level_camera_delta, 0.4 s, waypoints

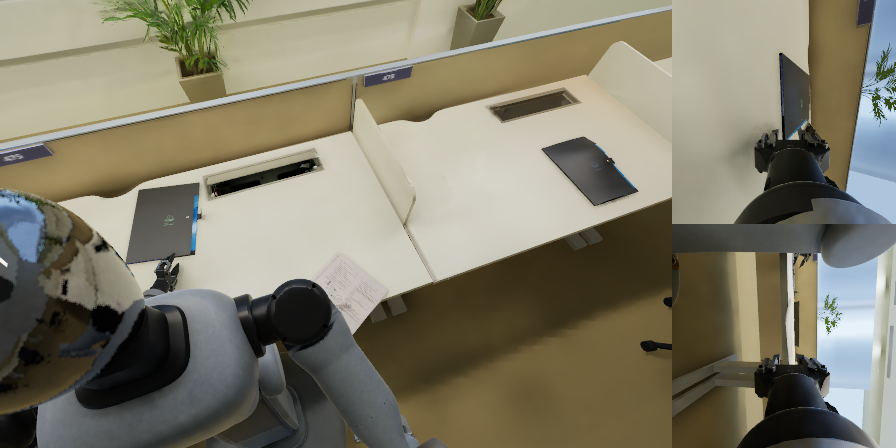R 68 1059 204, -35 14 93, -2 -99 14, 37. L -547 1033 486, -9 44 90, -4 -90 43, 45. Camera 1066, 1 85 53, 100 -1 0

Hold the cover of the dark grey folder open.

R527458522462499519507 L500500500500500500501
